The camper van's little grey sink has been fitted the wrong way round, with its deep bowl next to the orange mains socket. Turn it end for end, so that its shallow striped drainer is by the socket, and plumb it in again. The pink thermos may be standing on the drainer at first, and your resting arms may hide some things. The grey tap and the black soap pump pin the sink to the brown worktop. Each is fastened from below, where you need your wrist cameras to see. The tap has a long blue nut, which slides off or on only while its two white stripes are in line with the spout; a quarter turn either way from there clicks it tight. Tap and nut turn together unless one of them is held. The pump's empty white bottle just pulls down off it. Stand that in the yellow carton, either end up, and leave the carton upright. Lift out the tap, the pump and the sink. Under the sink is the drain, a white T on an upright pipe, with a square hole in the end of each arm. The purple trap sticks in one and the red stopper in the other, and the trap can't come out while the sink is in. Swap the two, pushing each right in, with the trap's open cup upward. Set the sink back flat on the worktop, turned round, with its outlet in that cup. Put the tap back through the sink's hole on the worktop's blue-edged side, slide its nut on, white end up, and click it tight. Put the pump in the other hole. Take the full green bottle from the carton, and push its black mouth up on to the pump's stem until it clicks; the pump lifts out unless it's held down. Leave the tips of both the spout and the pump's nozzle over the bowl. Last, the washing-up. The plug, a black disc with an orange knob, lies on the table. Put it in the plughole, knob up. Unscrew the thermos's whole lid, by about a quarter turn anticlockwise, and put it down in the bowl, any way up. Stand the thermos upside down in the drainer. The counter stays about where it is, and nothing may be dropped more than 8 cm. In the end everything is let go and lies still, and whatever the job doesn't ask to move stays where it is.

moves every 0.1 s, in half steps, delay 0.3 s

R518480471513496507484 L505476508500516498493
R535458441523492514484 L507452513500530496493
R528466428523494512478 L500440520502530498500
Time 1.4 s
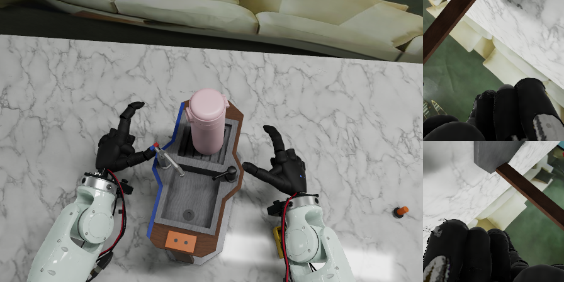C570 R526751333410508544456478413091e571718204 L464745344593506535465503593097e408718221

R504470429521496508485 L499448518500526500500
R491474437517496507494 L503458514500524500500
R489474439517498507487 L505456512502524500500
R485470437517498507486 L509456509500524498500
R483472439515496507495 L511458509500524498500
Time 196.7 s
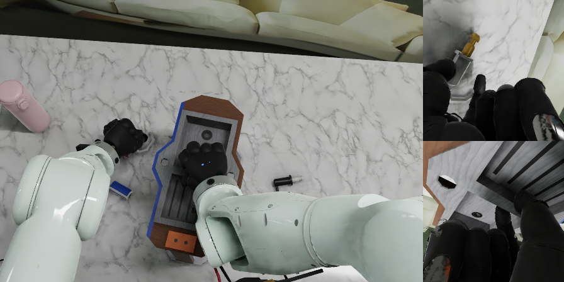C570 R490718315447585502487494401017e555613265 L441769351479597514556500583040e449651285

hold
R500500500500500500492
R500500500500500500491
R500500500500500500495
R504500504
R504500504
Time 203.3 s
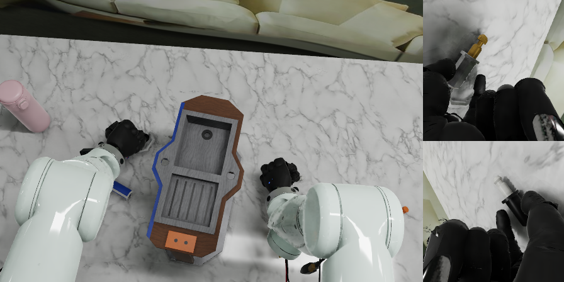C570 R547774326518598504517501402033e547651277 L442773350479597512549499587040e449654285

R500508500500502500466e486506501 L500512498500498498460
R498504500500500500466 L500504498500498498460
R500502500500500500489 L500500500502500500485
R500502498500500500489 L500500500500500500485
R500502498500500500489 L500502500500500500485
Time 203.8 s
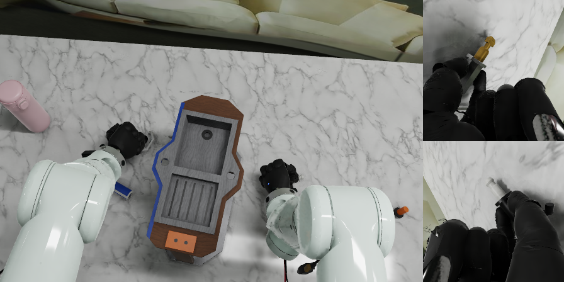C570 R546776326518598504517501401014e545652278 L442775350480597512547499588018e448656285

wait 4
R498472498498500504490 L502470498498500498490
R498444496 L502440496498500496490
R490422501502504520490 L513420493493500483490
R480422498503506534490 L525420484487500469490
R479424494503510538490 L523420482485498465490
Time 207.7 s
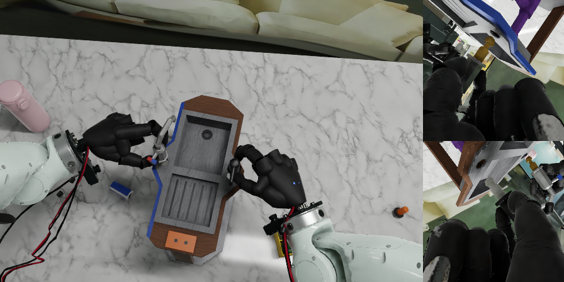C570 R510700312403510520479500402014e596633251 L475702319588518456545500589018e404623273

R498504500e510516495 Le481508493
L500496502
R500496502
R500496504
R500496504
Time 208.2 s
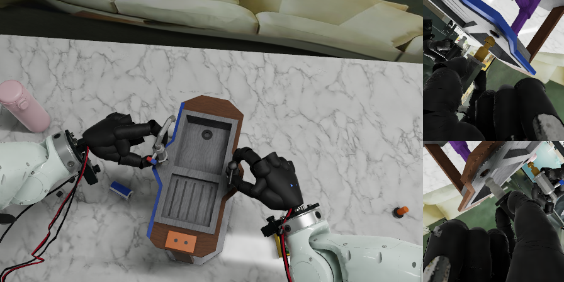C570 R510703312402509520480500402014e597636252 L475702319588518456545500589018e402624272

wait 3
R500502500496498502490 L504504500500502496490
R500506502494496504490 L506508500502504496490
R502502504 L504508500
R502506502496498502490
R500510500492496503490 Le486508495
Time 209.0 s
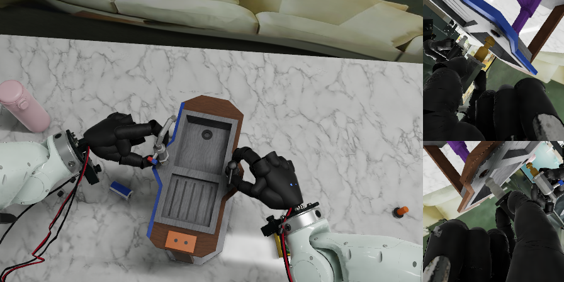C570 R509703312402508519481497402014e597636252 L476703319587517455546499589018e401625272

R500514502494498502490 L500506500e482514495
R502512502 L500510502
R500512500 L500512500
R498510500 L500514500
R498512500 L500514500
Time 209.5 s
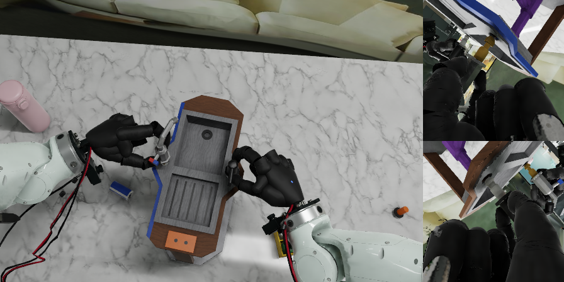C570 R510705313402506517483494402014e597636252 L476704319587517454546499589018e400627272

R498510498 L500514500
R500512498 L500514500e488518499
R500512500 L500514500e486520499
R500510500 L498512502
R498510500 L500514500
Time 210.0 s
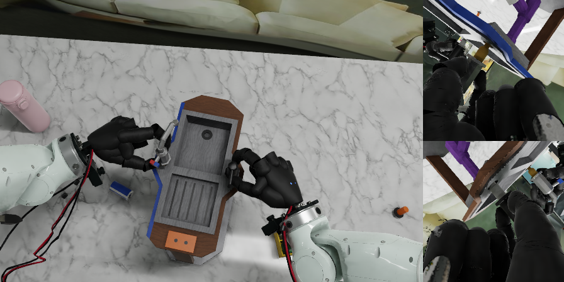C570 R510708313402506517483494402014e596638253 L476708319587517454547499588018e399630273

R498512500 L500514500
R498512500 L500512500
R498512498 L500514500
R498512498 L500516500
R500510500e504514498 L502514500
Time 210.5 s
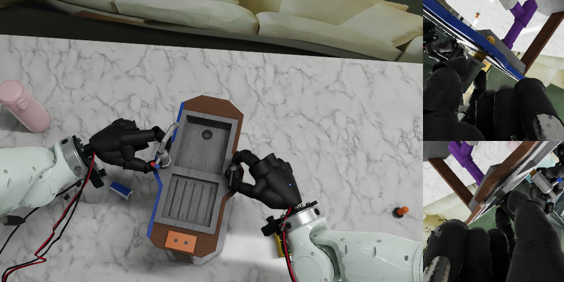C570 R510711313402506517483494402014e595640254 L476711319587517455546499589018e398634274

R500504500e506510496 L502506500e492510499
Le492506497
hold
hold
hold
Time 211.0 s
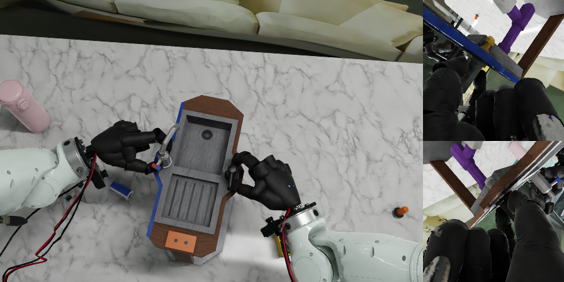C570 R510712313402506517483494402014e596642255 L476713319587517455546499589018e398636274

R500502500500500500514 L500502498500500500514
R500502500500500500506
R500500500
L500500500500500500493
L500500500500500500491
hold
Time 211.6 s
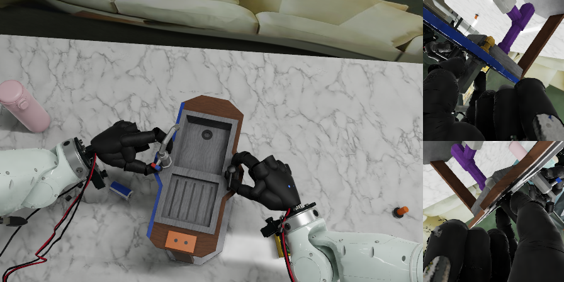C570 R510712313402506517483494402018e596642255 L476713319587517455546498589026e397636274

hold
hold
hold
R500500500500500500518 L500500500500500500519
R500500500500500500518 L500500500500500500519
R500500500500500500509 L500502500500500500510
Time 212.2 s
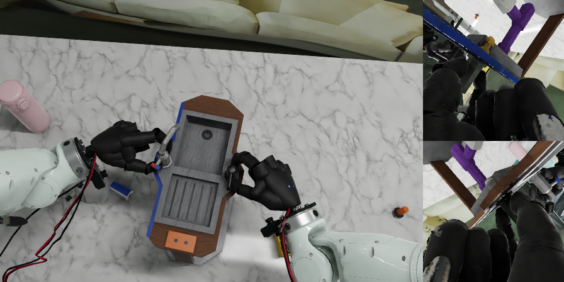C570 R510712313402506517483494402018e596642255 L476713319587517455546498589020e397636274

hold
hold
hold
hold
R526500496 L475502512
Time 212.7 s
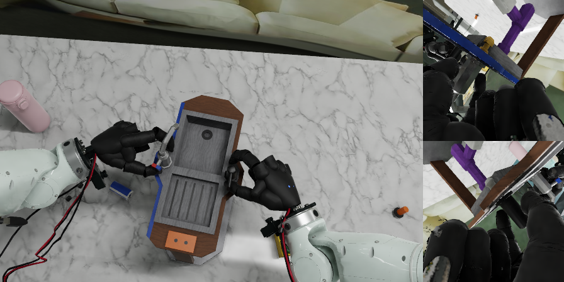C570 R510712313402506517483494402033e596642254 L476713319587517455546498589035e397636274

R553502490502498498500 L450504526
R552486494507490487500 L436512531509498513500
R532468501512482479500 L438518525518498527500
R513454511516476477500 L447528516520500530500
R505456512514476475500 L455538510521500532500
R497458516516476475500 L462554501517500533500
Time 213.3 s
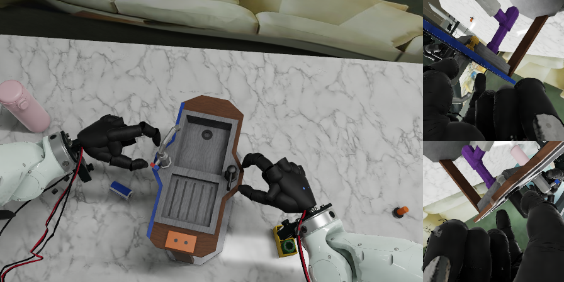C570 R517710311401513509491499400033e599637249 L466715324585527456547497588035e395636273

R487460517516474475500 L465560495517500533500
R481466520516474475500 L469566490517502533500
R476468520516476475500 L473566488514502531500
R483478515509484485500 L483544491508500519500
R477478514509484485500 L485548487508500519505
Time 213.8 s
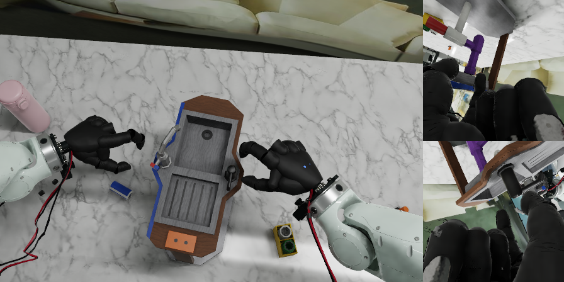C570 R515701314407535489515511402033e597625246 L456729325573558463548495587035e395634272

R471478516512478479500 L479560490512502527505
R475478514511484485500 L485548487508502521500
R473480516511484485500 L483546489508502521500
R463482517512478479500 L475560490512502527500
R471480514509484485500 L483544487508502519500
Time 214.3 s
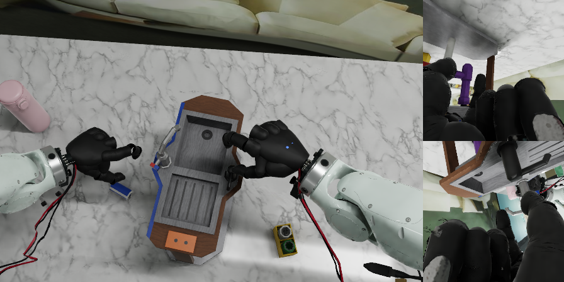C570 R509695317416550479533516407033e590617248 L451741323559575470550496587039e397634273

R471482514509484485500 L483546485508502521500
R461482517512476479500 L475556492514500529500
R449476520516472475500 L471568486515502533500
R451478520516474475500 L471570486515502533500
R451484518514472475500 L469570486515502533500
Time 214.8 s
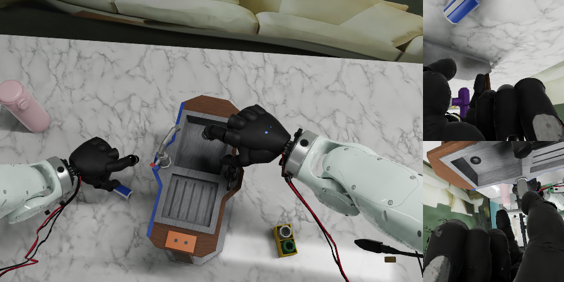C570 R501692320430565470551517416033e581612252 L446753323541589480551496586039e401637276

R455486518514474477500 L473568484513502531500
R471492512509484487500 L483546485506502520500
R471496510509484485500 L495522488499500508500
R465502511510478479500 L496506498
R470498506509484485500
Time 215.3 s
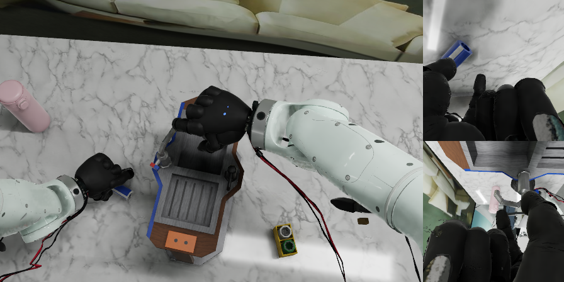C570 R490688324451580466571514431033e568608257 L439768321516598491553499585039e406643280

R477504508507486487500
R478510506509484483500
R474508506509484485500
R486504503503492492500
R490506503503494492500
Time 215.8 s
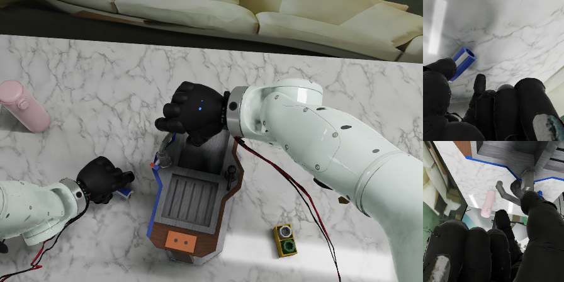C570 R483689326468589467582508443033e560607259 L439769321515598491552500585039e407644280

R490510503503490492500
R486512501503488490500
R488512503503490490500
R488512501505490490500
R492508503504494494500
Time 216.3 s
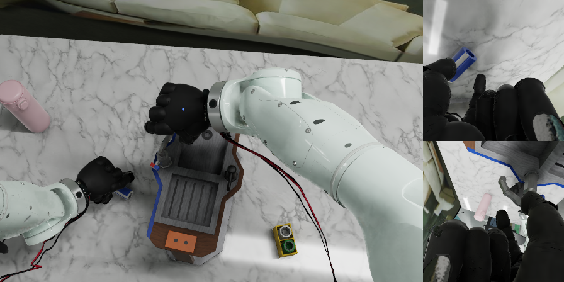C570 R480691326479592468587503451033e555607261 L439769321515598491552500585039e407644280

R494504500
hold
hold
hold
hold
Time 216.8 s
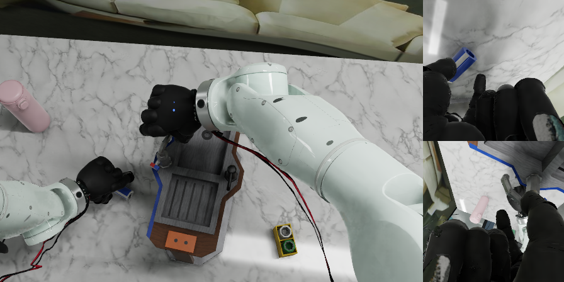C570 R479692327485594470589500455033e552608262 L438769321515598491552500585039e407644281

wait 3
R502510496500506500500 L502510500498498500500
R502516494500512500500 L504520500496496498500
R503516492500512500500 L508524499
R504508496500510500500 L506518500498498500500
R502508498 L504514500
R502510498 L504512502
R500514496 L502514500
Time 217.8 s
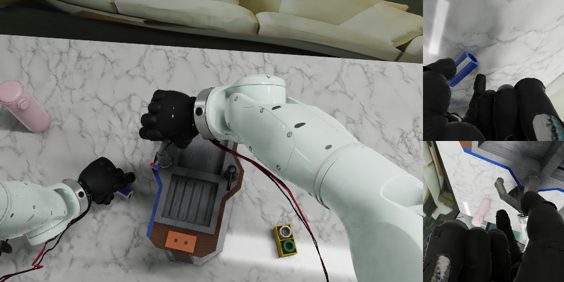C570 R478695325482594470586500448033e552607261 L439772320515598489550502587039e408647281

R500518494 L502514500
R500514496 L502512500
R502508498500500500466 L502506500500500498460
R502504500500500500466 L502502500500500498460
R502502500500500500492 L502500502500500500481
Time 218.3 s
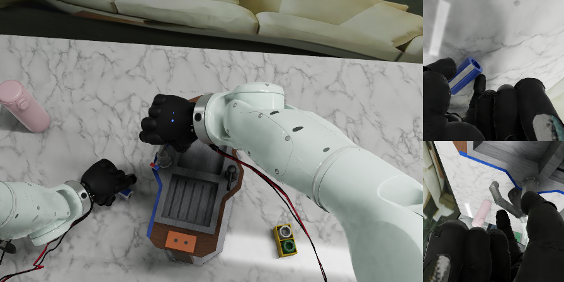C570 R478698325482594471585500447033e551608262 L439776321515598488550502587039e408649281

L502500502500500500481
L502500500500500500481
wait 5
L502474500500498496490
L504446502500498494490
L508446503499492482490
L516460503498488470490
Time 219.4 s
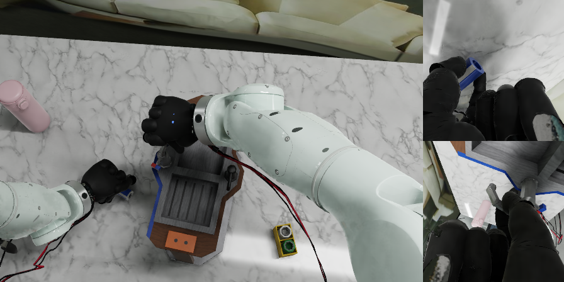C570 R478698325482594471585500448005e551608262 L440774320516598488550502587022e407649281

L518472499495484464490
L518474499495484462490
L516476499495484462490
L516478499495484464490
L518476499495484464490
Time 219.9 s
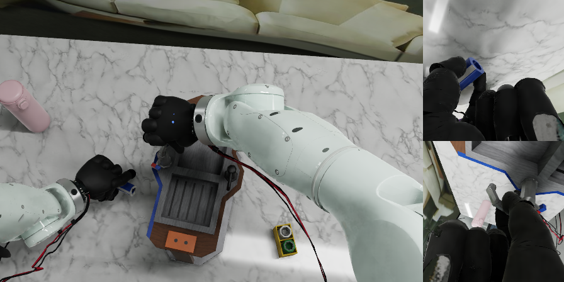C570 R478698325482594471585500448005e551608262 L444764320541590487541494591022e400646277

L518476499495486464490
L518476499495486464490
L518478499495484464490
L518478499495484462490
L518478497495484462490
